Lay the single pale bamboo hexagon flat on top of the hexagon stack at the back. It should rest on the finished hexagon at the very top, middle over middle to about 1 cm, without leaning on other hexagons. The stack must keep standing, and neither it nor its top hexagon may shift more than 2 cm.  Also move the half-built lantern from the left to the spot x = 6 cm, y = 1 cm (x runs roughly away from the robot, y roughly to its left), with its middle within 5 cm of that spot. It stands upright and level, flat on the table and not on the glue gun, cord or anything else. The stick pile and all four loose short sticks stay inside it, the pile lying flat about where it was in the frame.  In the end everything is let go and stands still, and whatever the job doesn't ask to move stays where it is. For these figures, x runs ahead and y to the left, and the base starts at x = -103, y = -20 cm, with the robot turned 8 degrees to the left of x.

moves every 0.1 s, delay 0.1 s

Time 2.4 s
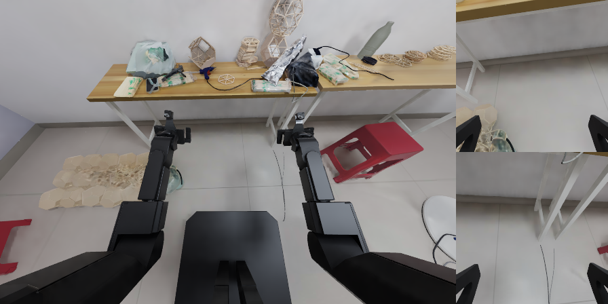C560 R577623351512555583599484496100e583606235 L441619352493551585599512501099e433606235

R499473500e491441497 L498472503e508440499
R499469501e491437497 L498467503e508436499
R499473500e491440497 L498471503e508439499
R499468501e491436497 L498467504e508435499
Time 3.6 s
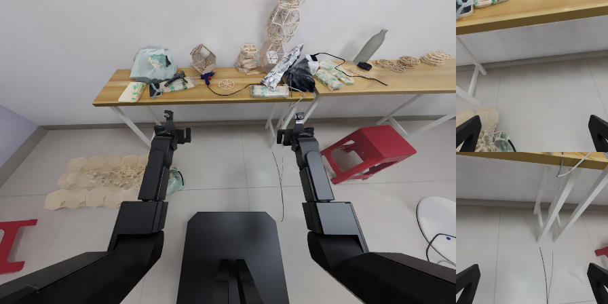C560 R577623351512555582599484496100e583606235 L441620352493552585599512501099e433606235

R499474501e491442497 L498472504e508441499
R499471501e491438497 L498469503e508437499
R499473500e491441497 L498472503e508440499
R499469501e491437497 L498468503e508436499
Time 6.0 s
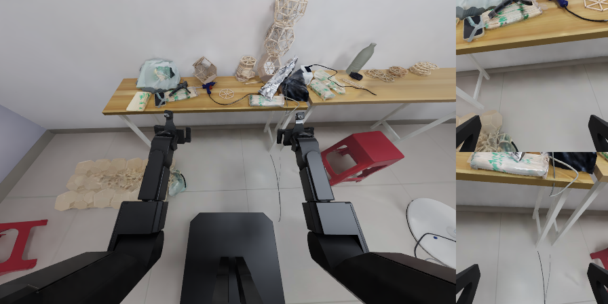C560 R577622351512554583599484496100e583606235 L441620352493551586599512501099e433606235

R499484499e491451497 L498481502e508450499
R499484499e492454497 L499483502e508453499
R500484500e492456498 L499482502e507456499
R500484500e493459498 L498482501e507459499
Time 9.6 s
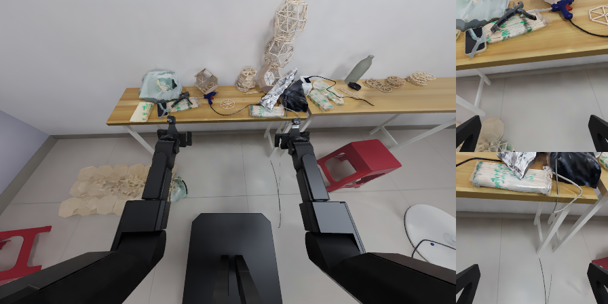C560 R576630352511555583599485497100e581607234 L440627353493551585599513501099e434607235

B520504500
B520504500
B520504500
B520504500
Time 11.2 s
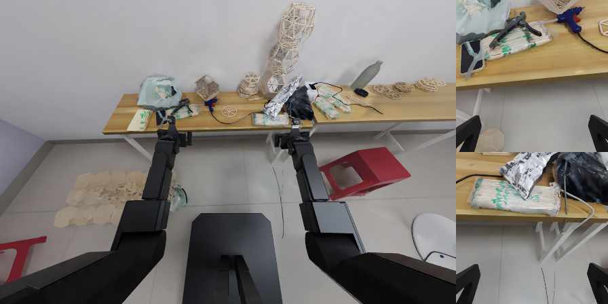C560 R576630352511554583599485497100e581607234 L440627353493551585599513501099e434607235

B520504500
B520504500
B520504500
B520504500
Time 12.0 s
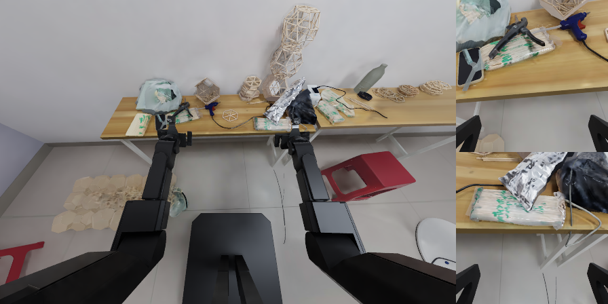C560 R576630352511554583599485497100e581607234 L440627353493551585599513501099e434607235

B520504500
B520504500
B520504500
B520504500
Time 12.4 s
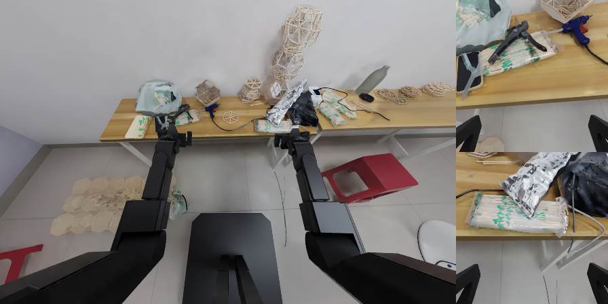C560 R576630352511554583599485497100e581607234 L440627353493551585599513501099e434607235

B520504500
B520504500
B520504500
B520504500
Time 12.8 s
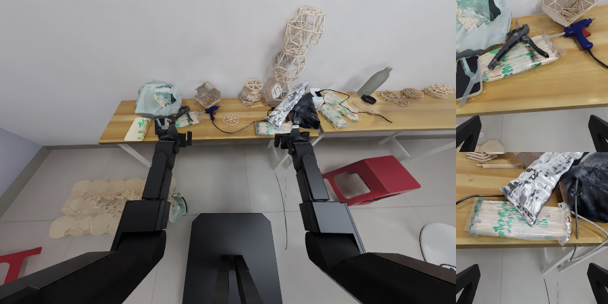C560 R576630352511554583599485497100e581607234 L440627353493551585599513501099e434607235

B520504500
B520505500
B520505500
B520504500
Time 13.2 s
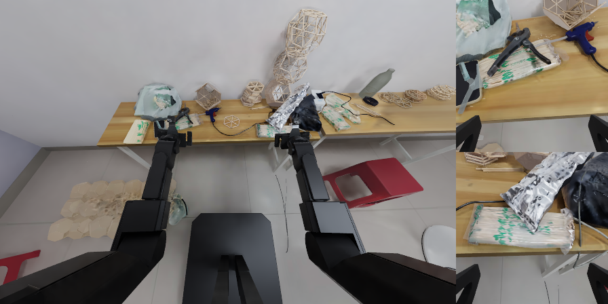C560 R576630352511554583599485497100e581607234 L440627353493551585599513501099e434607235

B521504500
B521504500
B521504500
B520504500
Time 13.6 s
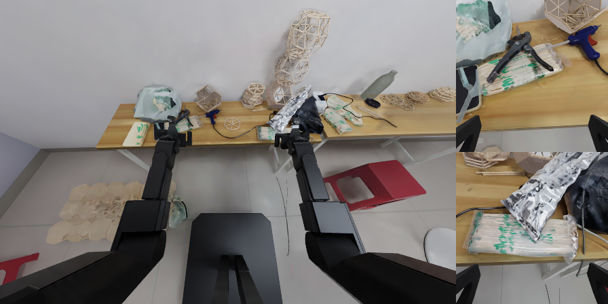C560 R576630352511554583599485497100e581607234 L440627353493551585599513501099e434607235

B520504500
B520504500
B520504500
B520504500
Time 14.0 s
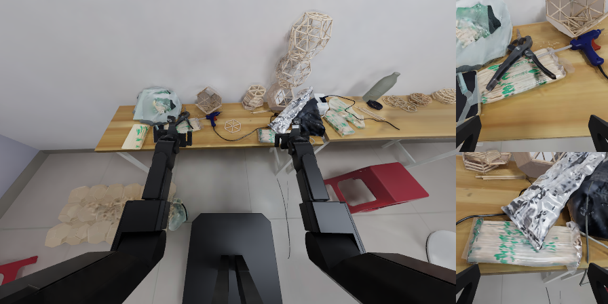C560 R576630352511554583599485497100e581607234 L440627353493551585599513501099e434607235

B520504500
B520504500
B520504500
B520504500
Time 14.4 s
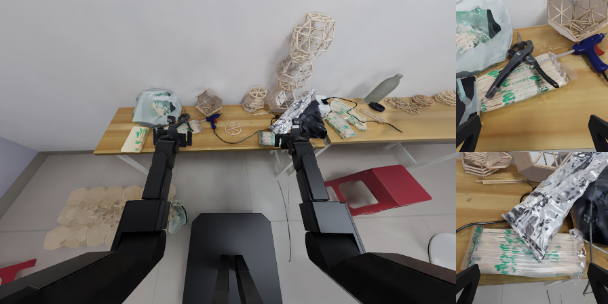C560 R576630352511554583599485497100e581607234 L440627353493551585599513501099e434607235

B520504500
B520504500
B520504500
B520504500
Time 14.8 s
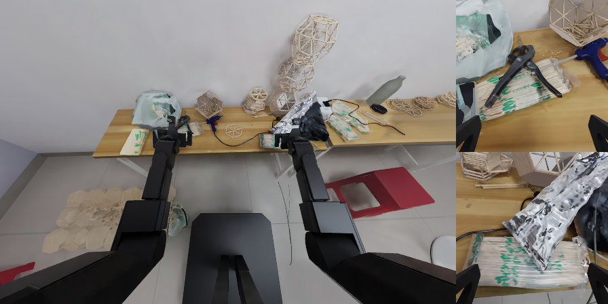C560 R576630352511554583599485497100e581607234 L440627353493551585599513501099e434607235

B520505500
B520505500
B520504500
B520504500
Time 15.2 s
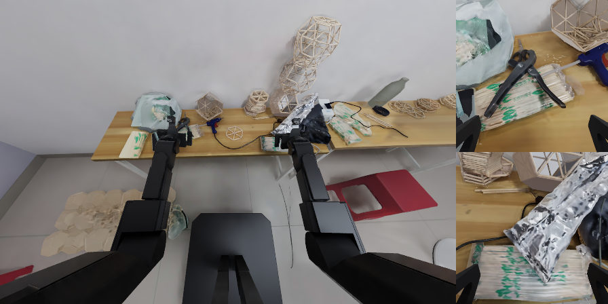C560 R576630352511554583599485497100e581607234 L440627353493551585599513501099e434607235

B520504500
B520504500
B520504500
B520504500
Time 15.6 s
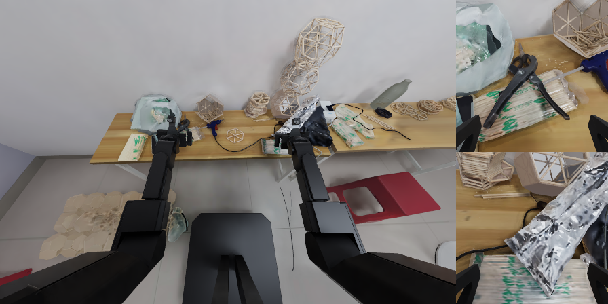C560 R576630352511554583599485497100e581607234 L440627353493551585599513501099e434607235

B520504500
B520504500
B520504500
B521504500
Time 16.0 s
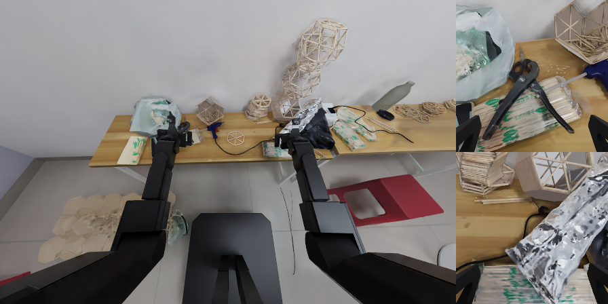C560 R576630352511554583599485497100e581607234 L440627353493551585599513501099e434607235

B521504500
B521504500
B520504500
B520504500
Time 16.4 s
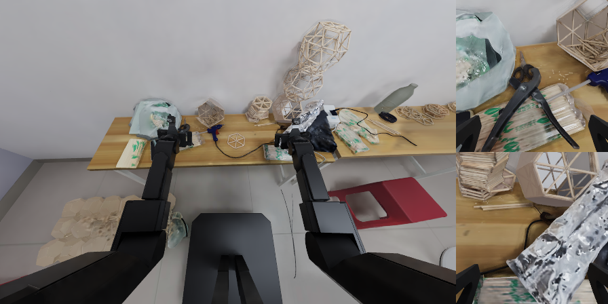C560 R576630352511554583599485497100e581607234 L440627353493551585599513501099e434607235

B520504500
B520504500
B520504500
B520504500
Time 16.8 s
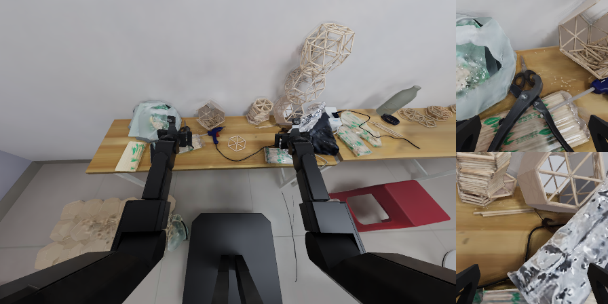C560 R576630352511554583599485497100e581607234 L440627353493551585599513501099e434607235

B520504500
B520505500
B520505500
B520505500
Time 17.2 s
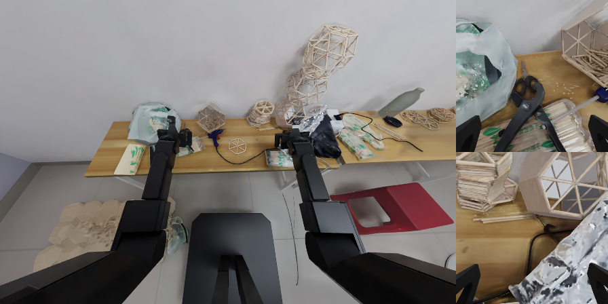C560 R576630352511554583599485497100e581607234 L440627353493551585599513501099e434607235

B520504500
B520504500
B515503500
B510502500
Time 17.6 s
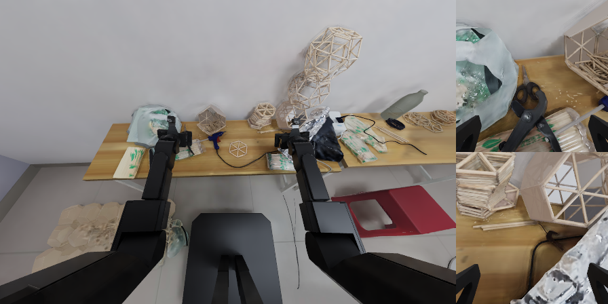C560 R576630352511554583599485497100e581607234 L440627353493551585599513501099e434607234

B506502500
hold
hold
hold
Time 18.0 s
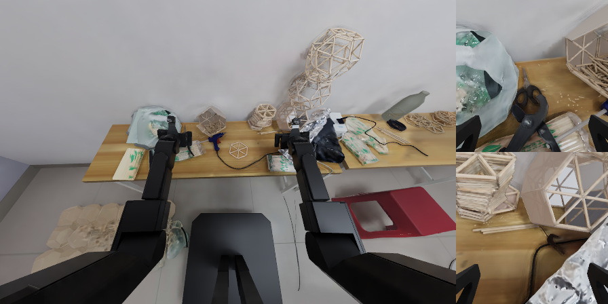C560 R576630352511554583599485497100e581607234 L440627353493551585599513501099e434607235

hold
R494500499499498500460
R489502499498495500460
R477504498496490500460
R466506497494487500460
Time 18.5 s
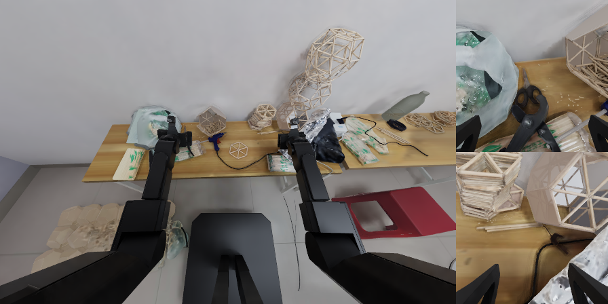C560 R572632351505558582599485504048e581607235 L440627353493551585599513501099e434607235

R464505497494486499475
R464504498494485499493
R476499501497489500500
R477499502497489500500
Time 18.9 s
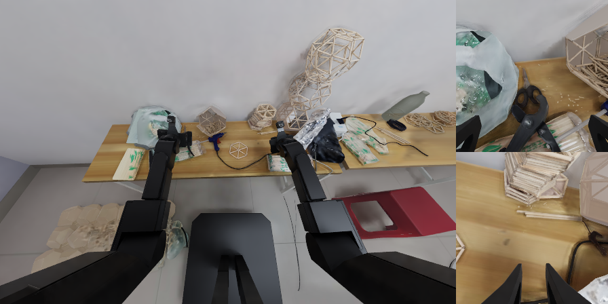C560 R557635349489565575596486526022e582606237 L440627353493551585599513501099e434607235

R471505499494486499500
R475504501496489499500
R476507501496490499500
R471513498493487499500
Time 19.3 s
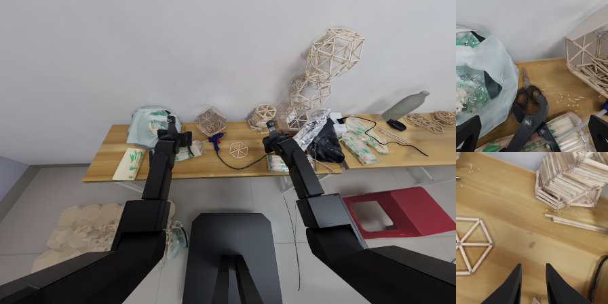C560 R548637348480569569591487540022e583605241 L440627353493551585599513501099e434607235

R475511498494489500500
R478513500495490500500
R474519498494487499500
R479517499494489499500
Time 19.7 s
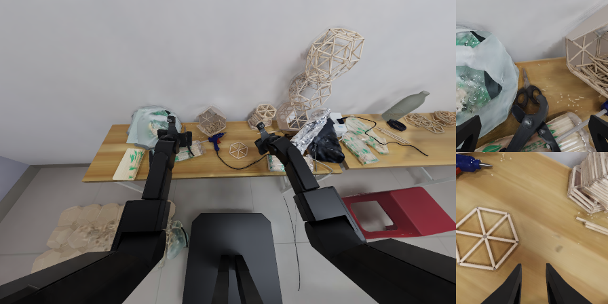C560 R537643347469575558582490557022e583604247 L440627353493551585599513501099e434607235

R482518499494490500500
R481520499494489500500
R482522499494490499500
R487519499495492500500
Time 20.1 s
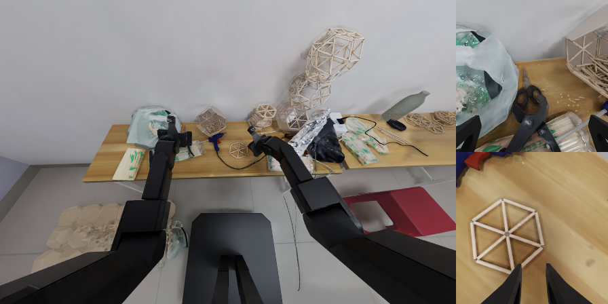C560 R529651346461579547572495569022e582602254 L440627353493551585599513501099e434607235

R490516499496493500500
R492513499496494499500
R493510500497495499500
R494507501498497500500
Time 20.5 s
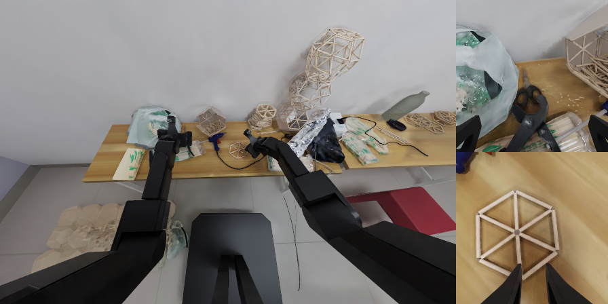C560 R527655346458581541567497574022e582600258 L440627353493551585599513501099e434607235

R494506500498497500500
R493506499498497500500
R492506500499496500500
R491506501499496500500
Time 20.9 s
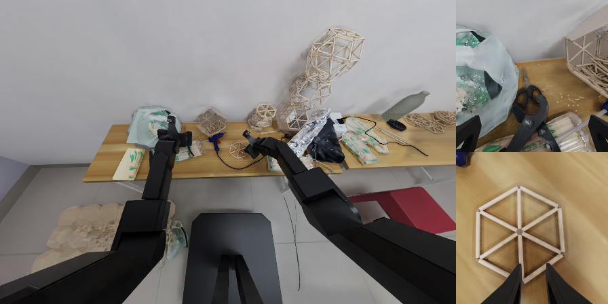C560 R526658345456581538564499577022e582599261 L440627353493551585599513501099e434607235

R494505501498497499500
R495502501
R496500501
R495499500
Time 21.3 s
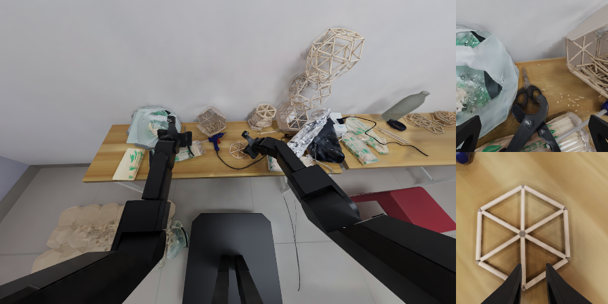C560 R526659345456582536563500578022e581599263 L440627353493551585599513501099e434607235

R495499500
R496499501
hold
hold
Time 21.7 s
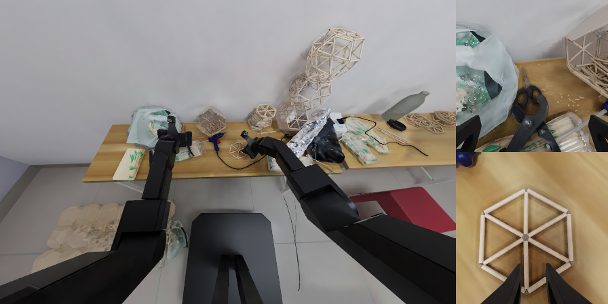C560 R525659346455582536562500578022e581599263 L440627353493551585599513501099e434607235

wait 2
R498501499
R495502498
R492503498
R491504497500499500500
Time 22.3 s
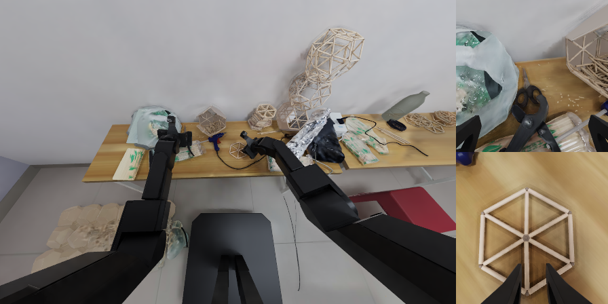C560 R523659345456582536562499579022e580599263 L440627353493551585599513501099e434607235

R495503497
R498504499
R498505500
R498505499
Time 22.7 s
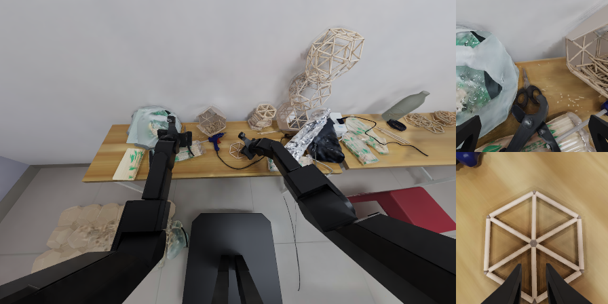C560 R522661345456582535561499579022e579599264 L440627353493551585599513501099e434607235

R498504500500499500500
R500505501
R501505501
R500504500
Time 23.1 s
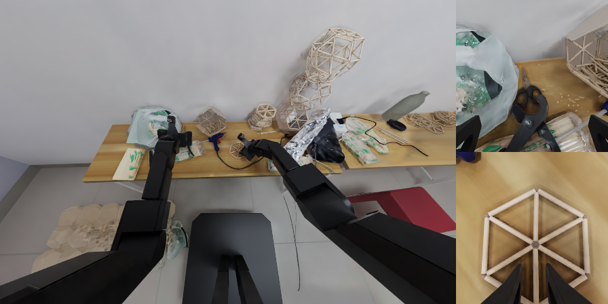C560 R521664345455582535560499580022e579599265 L440627353493551585599513501099e434607235

R500504499
R499503500
R500504501
R500500500
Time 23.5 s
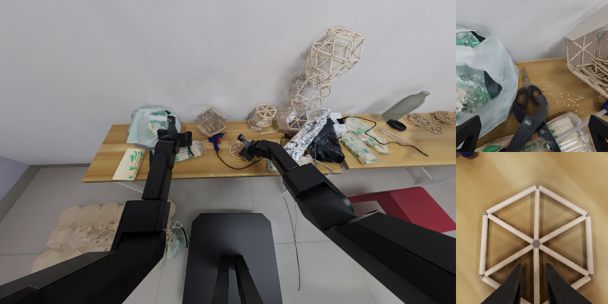C560 R521664345455582535560499580022e578598265 L440627353493551585599513501099e434607235

R500500500500500500500
hold
hold
hold
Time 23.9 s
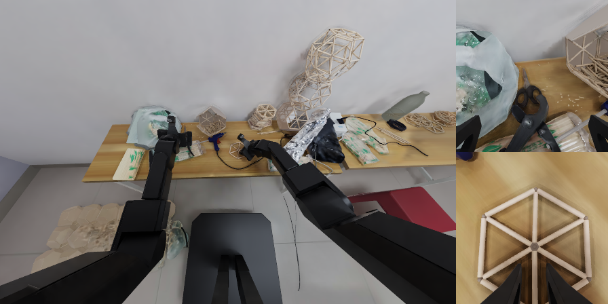C560 R521664345455582535560499580022e578598265 L440627353493551585599513501099e434607235

hold
R501501499500500500478
R501501499500500500478
R501501499500500500492
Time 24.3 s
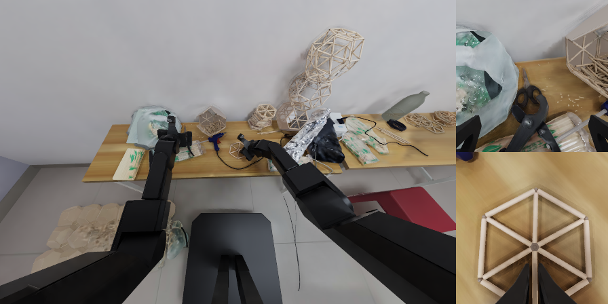C560 R521664345455582535560499580004e578598265 L440627353493551585599513501099e434607235

hold
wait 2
R501493500
R501486501
R501472504500502501497
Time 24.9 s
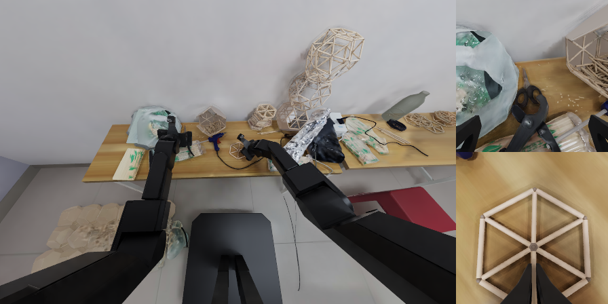C560 R521663345456583534559498580004e578599265 L440627353493551585599513501099e434607235

R502461506501505502497
R507451514503512503497
R509448516503517503497
R507446516504518504497
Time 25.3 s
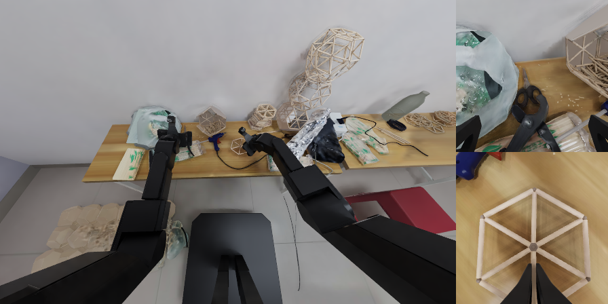C560 R526650348465585539571497570004e577600261 L440627353493551585599513501099e434607235

R502445515504517505497
R500445515504517505497
R504446516504518505497
R511451520503518503497
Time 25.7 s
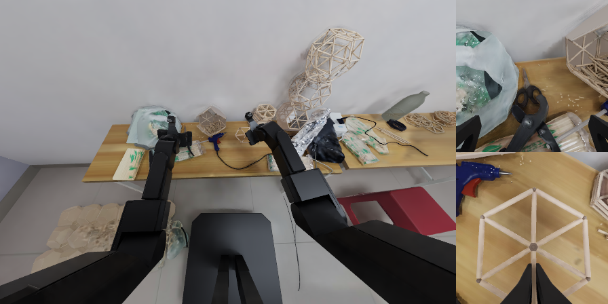C560 R529632353474584548587498549004e573602259 L440627353493551585599513501099e434607235

R516454524503518502497
R519463530504516502497
R521471532504515503497
R519485524501512502497
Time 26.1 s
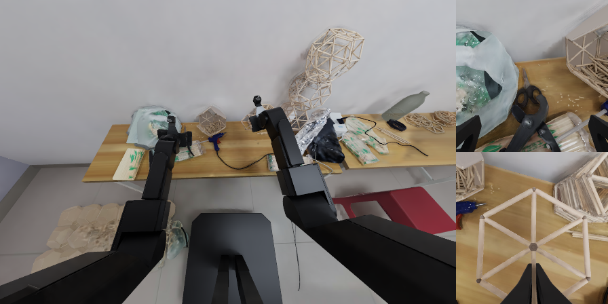C560 R537618364487582556597498526004e568600265 L440627353493551585599513501099e434607235

R519496523500512501497e502490517
R521503525499514501497e502489519
R519503522499510500497
R519503523500511500497
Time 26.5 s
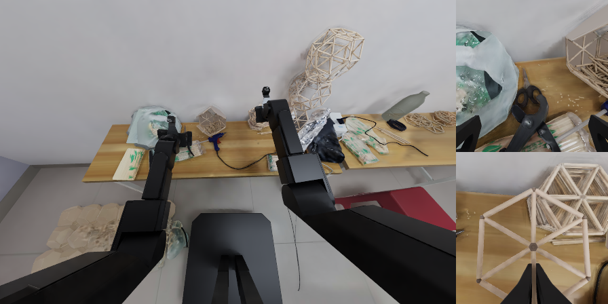C560 R543618372495582557599499511004e568597271 L440627353493551585599513501099e434607235

R522505523500512501497
R521505521499511502497
R510501513499507501497
R506502510499505502497
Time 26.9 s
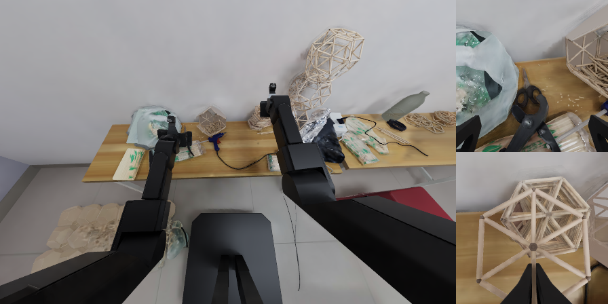C560 R552620379504582557600497497004e567594276 L440627353493551585599513501099e434607235

R506502511500505502497e503492510
R509500511500505502497e505490511
R506499510500502501497
R510500508500503500497
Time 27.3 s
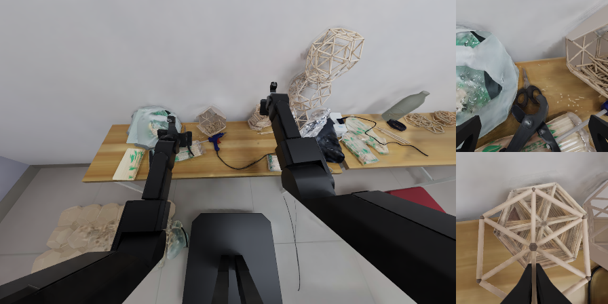C560 R553621383506582557600499492004e567592279 L440627353493551585599513501099e434607235

R508500505
R508499505
R509499507
R510498508
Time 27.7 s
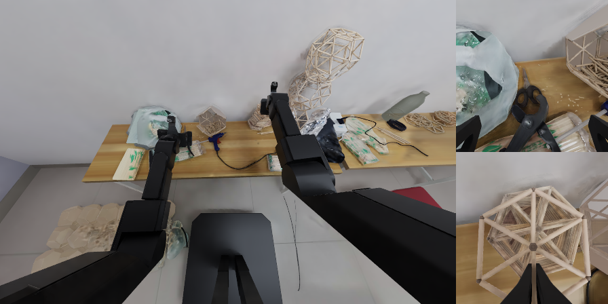C560 R554622385507582557600498490004e567590281 L440627353493551585599513501099e434607235

R509498507
R507498504
R505498502
R505498502
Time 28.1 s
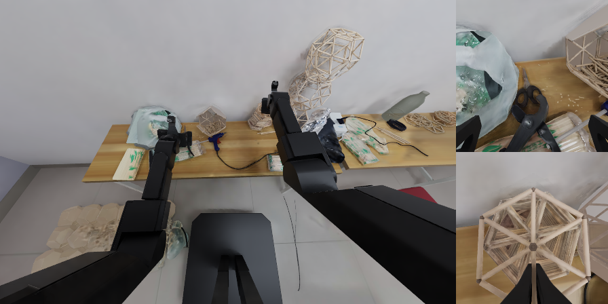C560 R555622386507582557600498491004e568589283 L440627353493551585599513501099e434607235

R505498502
R504497502
R505496502
R505497502
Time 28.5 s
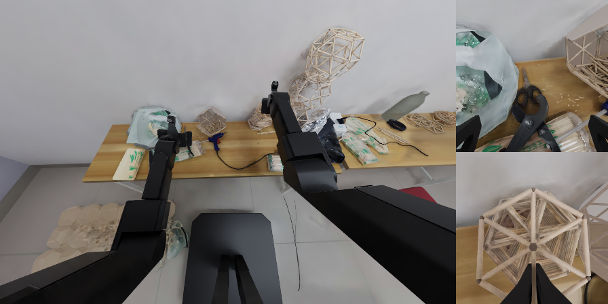C560 R556622386507582557600498490004e568589283 L440627353493551585599513501099e434607235

R503498501
hold
hold
hold
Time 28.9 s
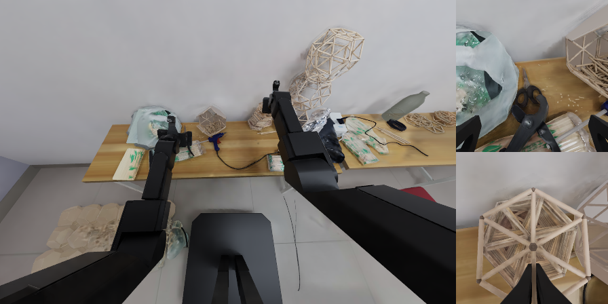C560 R556622386507582557599499490004e569588283 L440627353493551585599513501099e434607235

R499500503
R499501506
R498502504
R497505502
R496508502499500501497
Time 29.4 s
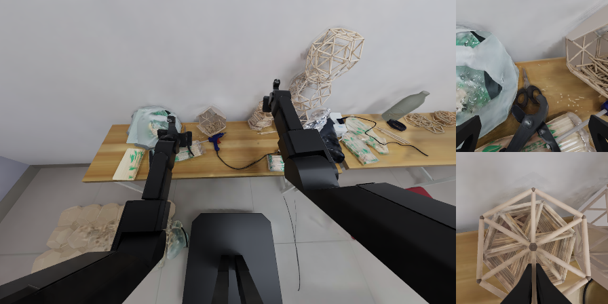C560 R557622389507581558599499489004e569587284 L440627353493551585599513501099e434607235

R496507502
R496506501
R496508500
R496507499
